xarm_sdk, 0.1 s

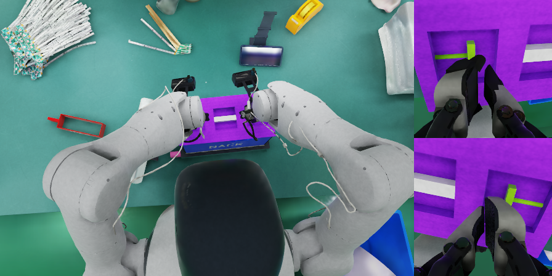R 380 -129 245, 13 15 -98, 21 -97 -13, 0. L 372 33 248, 15 -14 -98, 5 -99 15, 0. Camera 147 17 1279, 16 -1 -99, -6 -100 0
right.set_servo_cartesian([380.4, -129.4, 244.7, -172.7, -9.0, 11.1])
right.set_gripper_position(0)
left.set_servo_cartesian([371.7, 32.5, 247.6, 171.3, -7.9, 4.0])
left.set_gripper_position(0)

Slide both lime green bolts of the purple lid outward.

right.set_servo_cartesian([380.4, -130.6, 244.6, -172.6, -8.6, 10.1])
left.set_servo_cartesian([372.8, 24.7, 245.8, 171.3, -8.0, 3.9])
